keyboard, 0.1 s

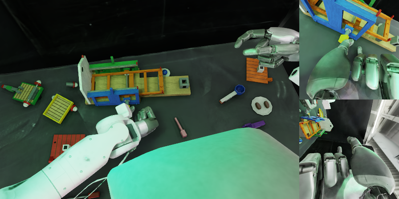R 247 487 368, -96 13 -23, 13 -55 -82, 38, tips -49 -71 200, -46 -118 200, -25 -78 97, -5 -81 91, 14 -86 82. L -40 765 311, -9 41 91, 93 37 -8, 27, tips -47 76 195, -46 111 195, -27 76 99, -5 78 94, 13 84 84. Camera 799, 0 91 42, 100 0 0

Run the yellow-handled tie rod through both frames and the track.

R> z2 L> d1 r3 s2 z3
